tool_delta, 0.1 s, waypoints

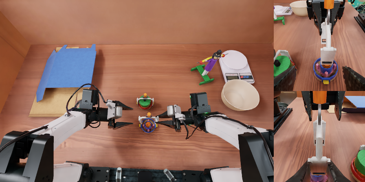R 66 637 175, -96 27 2, 2 0 100, 22. L -56 623 188, 96 29 1, 0 5 -100, 61. Camera 752, -4 90 44, 100 4 0

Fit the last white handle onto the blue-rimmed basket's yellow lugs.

R500500500499499498489 L497513501497503496501
